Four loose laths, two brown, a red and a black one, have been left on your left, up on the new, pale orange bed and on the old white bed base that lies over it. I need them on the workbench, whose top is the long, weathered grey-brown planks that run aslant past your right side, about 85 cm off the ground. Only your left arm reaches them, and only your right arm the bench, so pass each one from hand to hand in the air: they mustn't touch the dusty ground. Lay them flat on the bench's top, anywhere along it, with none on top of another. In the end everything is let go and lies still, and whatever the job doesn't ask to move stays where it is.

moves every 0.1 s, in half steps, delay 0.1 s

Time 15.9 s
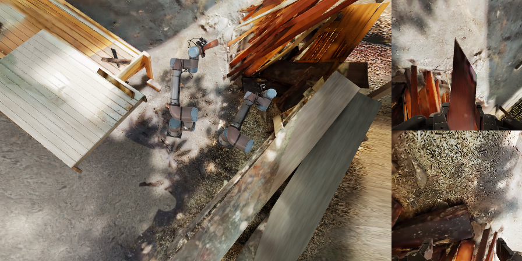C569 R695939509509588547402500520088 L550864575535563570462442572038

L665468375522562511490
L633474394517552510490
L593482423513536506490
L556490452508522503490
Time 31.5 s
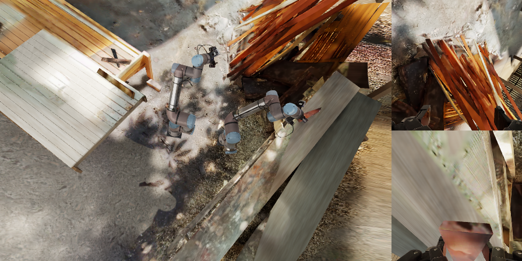C569 R731847406572568512462524590052 L570836532557555561491430571087

R411504284514584500490
R376504264516596500490
R343504259516602498490
R368502310514582496490
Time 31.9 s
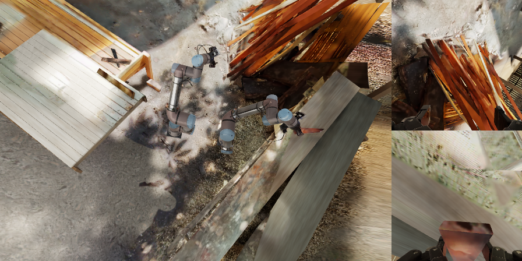C569 R719847377572568489499517598052 L570836532557555561491430571087

R337504304513592494490
R311502311513596492490
R345502353511576494490
R323502356511582492490
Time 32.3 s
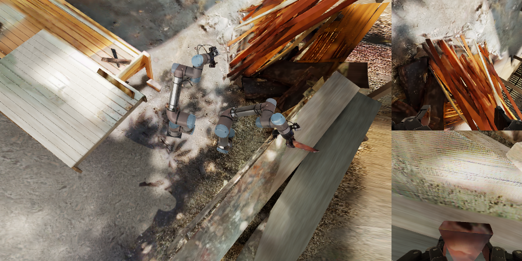C569 R701848353565568466536511592052 L570836532557555561491430571087

R313502370511582492490
R304502379511584490490
R308502394509580491490
R332500417507568491490
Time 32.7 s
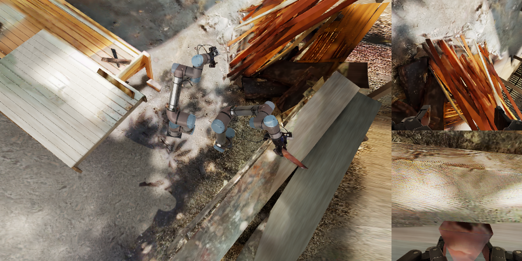C569 R679848336553568449566505575052 L570836532557555561491430571087

R371500442505550493490
R415500465501532496490
R449502481502518498490
R475502491500510500490
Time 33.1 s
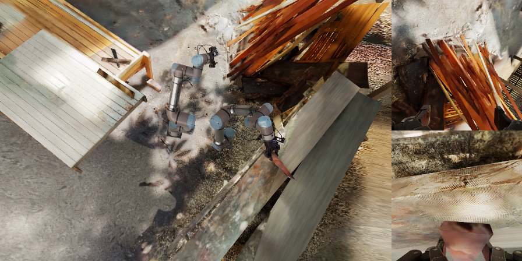C569 R663848328542568440581501558052 L570836532557555561491430571087

R487500496
R494500497
hold
hold
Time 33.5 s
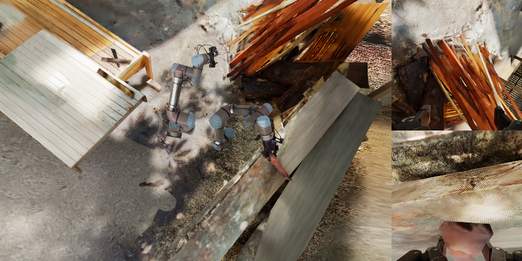C569 R660848327540568439583501556052 L570836532557555561491430571087

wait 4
R502508502
R502516502
R502524502
R500526500
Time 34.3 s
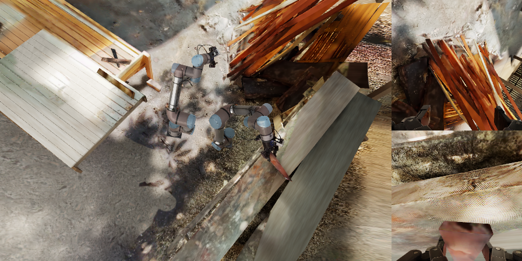C569 R660849327540568439583502555052 L570836532557555561491430571087

R500526500
R500524500
R500524500
R500522500
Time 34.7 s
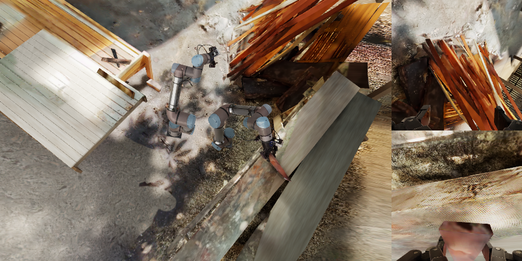C569 R660852327540568439583502555052 L570836532557555561491430571087

R500520500
R500520500
R500518500
R500516502
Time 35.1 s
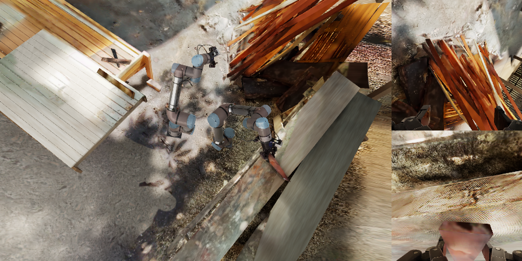C569 R660854327540568439583502555052 L570836532557555561491430571087

R500514502
R500514502
R500512500
R500512500
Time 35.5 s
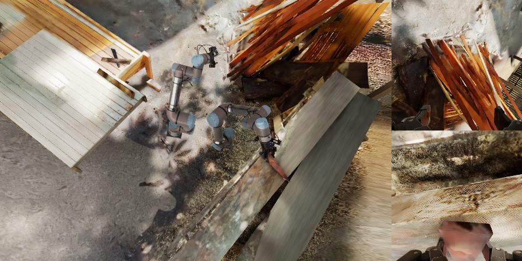C569 R660856327540568438583502555052 L570836532557555561491430571087

R500514500
R500500500
R500500500500500500490
R500498500
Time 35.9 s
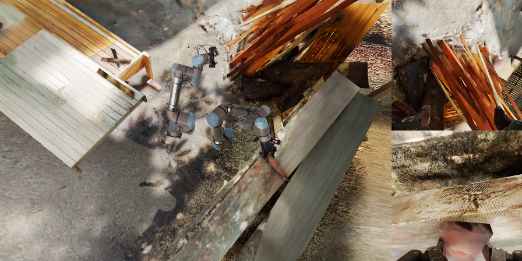C569 R660856327540567438583501556052 L570836532557555561491430571087

hold
hold
R500496500500500500528
R500494500500500500528
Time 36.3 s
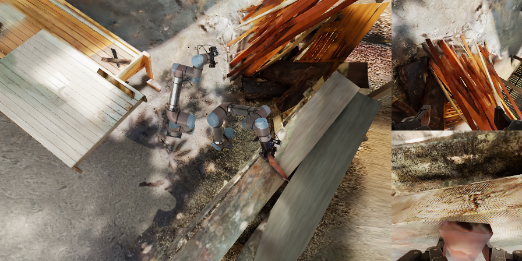C569 R660856327540567438583501556052 L570836532557555561491430571087

R500494500500500500528
R500494500498500498528
R497472504496500497524
R495450509491500493507
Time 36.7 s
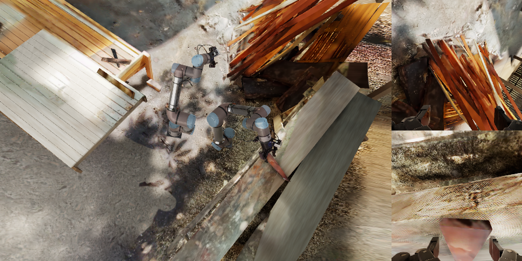C569 R660855327540567438583501555076 L570836532557555561491430571087

R494424513487500492500
R492408515485500490500
R492402515482500488508
R490402515482500488508
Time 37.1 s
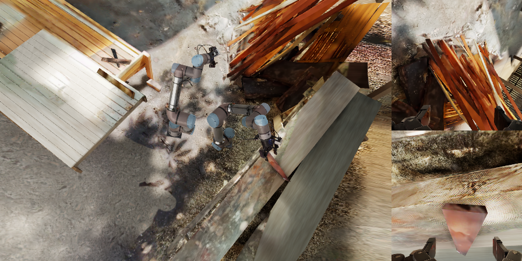C569 R659847329542563435583502555080 L570836532557555561491430571087

R493426511487500492508
R495450509491500493508
R497472504496500497500
R498486502
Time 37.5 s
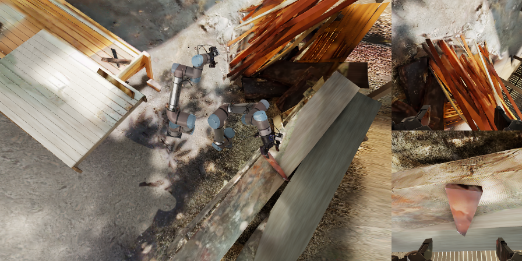C569 R658837330545557431583502555088 L570836532557555561491430571087

R500494500
hold
hold
hold
